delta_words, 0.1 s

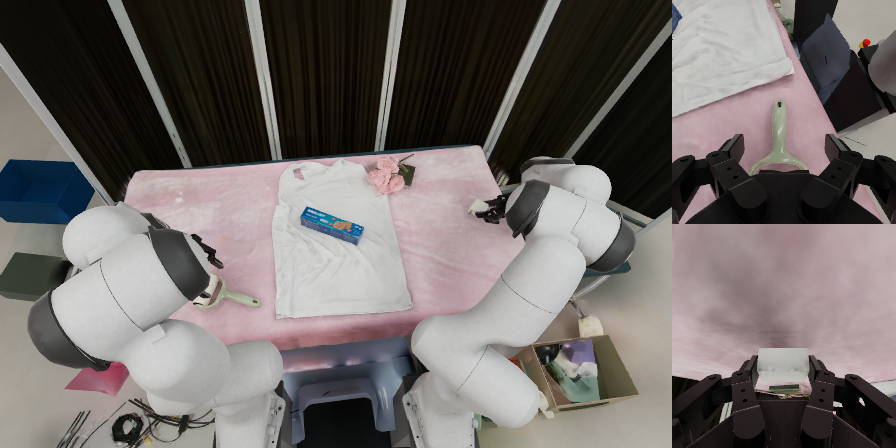R 497 1096 793, -53 71 46, -64 3 -77, 49. L -356 995 478, 53 84 -12, -23 0 -97, 85. Camera 1142, -1 83 56, 100 1 0

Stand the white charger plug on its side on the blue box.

R left 56 up 67 near 16 tipnear 7 ccw 11 tipright 7 close 40 L right 0 open 1
